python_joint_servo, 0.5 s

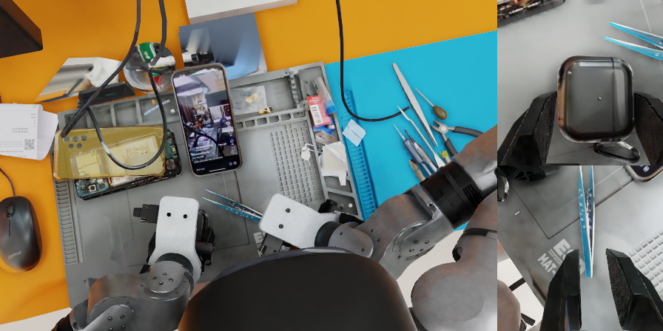R joints -67 -57 109 -55 80 13 -58, 128 -27 52, 36 48 -80, 81 -59 1, 19. L joints -2 53 -34 -53 -90 47 70, 150 97 24, 47 -15 -87, -30 -95 0, 53. Camera 104 18 698, 17 -4 -98, -21 -98 0
right.servo_j([-1.165, -1.001, 1.908, -0.968, 1.396, 0.224, -1.015])
right.gripper.move(0.019)
left.servo_j([-0.035, 0.922, -0.590, -0.920, -1.579, 0.817, 1.228])
left.gripper.move(0.053)

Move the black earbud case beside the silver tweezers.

left.servo_j([-0.035, 0.919, -0.592, -0.920, -1.579, 0.817, 1.230])
left.gripper.move(0.065)
